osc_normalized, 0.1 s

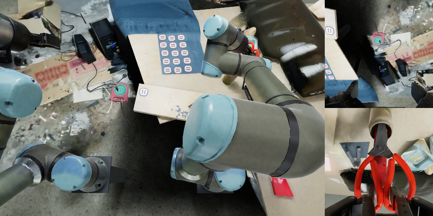R 509 -433 240, 22 -72 -65, 96 29 0, 28. L 378 339 424, 47 1 -88, -1 100 1, 88. Camera -17 -35 898, 36 -1 -93, 0 -100 1

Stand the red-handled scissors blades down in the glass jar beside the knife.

[0.002, -0.001, -0.004, 0.012, 0.000, 0.000, 1.00, 0.000, 0.000, 0.000, 0.000, 0.000, 0.000, -1.00]
